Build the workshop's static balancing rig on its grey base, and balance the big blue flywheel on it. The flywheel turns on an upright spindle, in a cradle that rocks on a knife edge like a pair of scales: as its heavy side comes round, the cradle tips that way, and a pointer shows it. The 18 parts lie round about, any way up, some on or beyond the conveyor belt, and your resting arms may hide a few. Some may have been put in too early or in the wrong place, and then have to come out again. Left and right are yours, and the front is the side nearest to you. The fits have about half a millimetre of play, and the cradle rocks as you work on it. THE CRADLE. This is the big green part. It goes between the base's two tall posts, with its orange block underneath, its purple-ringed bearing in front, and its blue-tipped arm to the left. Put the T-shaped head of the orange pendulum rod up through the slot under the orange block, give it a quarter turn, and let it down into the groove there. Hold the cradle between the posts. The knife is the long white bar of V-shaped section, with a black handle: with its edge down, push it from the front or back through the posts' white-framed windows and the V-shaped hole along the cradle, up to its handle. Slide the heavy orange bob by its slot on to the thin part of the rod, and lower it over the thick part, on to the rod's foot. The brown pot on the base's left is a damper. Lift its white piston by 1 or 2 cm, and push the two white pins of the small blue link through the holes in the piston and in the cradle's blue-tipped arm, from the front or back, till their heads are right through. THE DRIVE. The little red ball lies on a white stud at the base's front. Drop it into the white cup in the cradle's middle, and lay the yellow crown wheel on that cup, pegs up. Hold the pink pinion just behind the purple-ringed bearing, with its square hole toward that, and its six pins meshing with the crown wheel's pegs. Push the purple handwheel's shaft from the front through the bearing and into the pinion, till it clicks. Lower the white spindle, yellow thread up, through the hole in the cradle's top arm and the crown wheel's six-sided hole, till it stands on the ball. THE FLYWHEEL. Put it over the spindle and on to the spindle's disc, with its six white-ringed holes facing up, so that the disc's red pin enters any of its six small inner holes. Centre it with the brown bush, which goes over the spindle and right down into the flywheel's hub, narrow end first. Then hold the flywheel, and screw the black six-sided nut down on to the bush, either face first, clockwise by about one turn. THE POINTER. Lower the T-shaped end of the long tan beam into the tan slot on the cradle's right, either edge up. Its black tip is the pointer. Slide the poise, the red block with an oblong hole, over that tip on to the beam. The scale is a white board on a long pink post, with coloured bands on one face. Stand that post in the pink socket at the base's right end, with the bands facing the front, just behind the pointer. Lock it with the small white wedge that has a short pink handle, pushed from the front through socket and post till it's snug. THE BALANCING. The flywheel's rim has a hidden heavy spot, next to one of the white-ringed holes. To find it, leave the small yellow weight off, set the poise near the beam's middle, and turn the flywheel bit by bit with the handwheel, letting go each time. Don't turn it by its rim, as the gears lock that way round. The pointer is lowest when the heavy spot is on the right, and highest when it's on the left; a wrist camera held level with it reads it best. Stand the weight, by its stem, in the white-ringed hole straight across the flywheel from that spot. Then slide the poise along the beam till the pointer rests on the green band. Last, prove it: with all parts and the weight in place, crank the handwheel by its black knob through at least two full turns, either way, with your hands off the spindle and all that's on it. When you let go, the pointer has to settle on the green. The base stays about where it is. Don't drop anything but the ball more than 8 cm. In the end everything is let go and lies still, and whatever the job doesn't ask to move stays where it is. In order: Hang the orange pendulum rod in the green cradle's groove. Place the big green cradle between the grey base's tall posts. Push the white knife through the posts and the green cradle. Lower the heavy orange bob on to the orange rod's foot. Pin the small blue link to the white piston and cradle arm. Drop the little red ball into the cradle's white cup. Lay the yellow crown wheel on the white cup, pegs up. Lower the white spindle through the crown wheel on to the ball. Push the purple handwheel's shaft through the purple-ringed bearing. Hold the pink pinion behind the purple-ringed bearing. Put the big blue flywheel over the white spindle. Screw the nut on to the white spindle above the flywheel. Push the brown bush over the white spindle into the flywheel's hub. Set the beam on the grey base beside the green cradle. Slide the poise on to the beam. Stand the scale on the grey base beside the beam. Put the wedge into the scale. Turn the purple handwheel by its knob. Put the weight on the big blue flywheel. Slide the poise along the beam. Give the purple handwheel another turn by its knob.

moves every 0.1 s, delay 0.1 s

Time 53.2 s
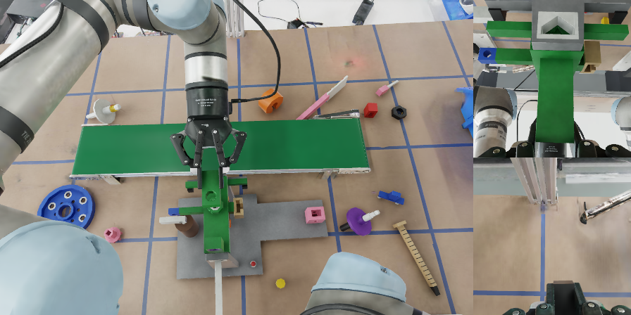C566 R487653208502596473400500495021 L483631291502544410600503504033

R500500504
R500500503
R500500502
hold
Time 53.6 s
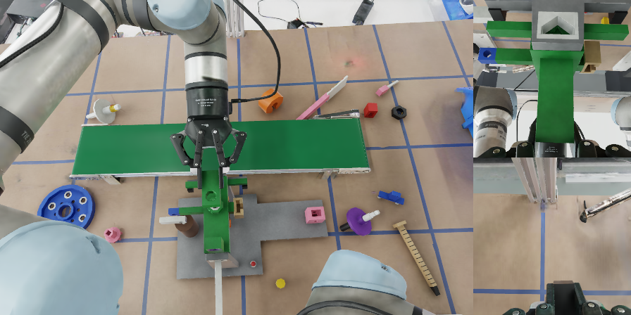C566 R487653209501596473400500495021 L483631291502544410600503504033

hold
R500500504
R500500505
R500500506
R500500506
R500500506
R500500506
